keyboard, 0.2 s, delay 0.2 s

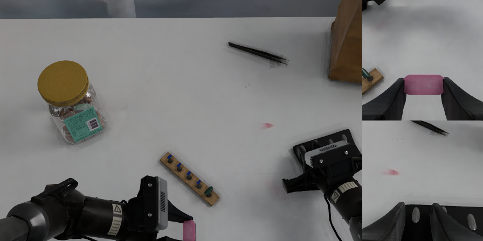R 201 848 396, -28 46 84, 95 0 31, 25. L -36 792 224, 77 64 3, 3 2 -100, 36. Camera 881, -5 87 48, 100 5 0

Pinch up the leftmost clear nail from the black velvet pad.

R> f6 x5 L> x3
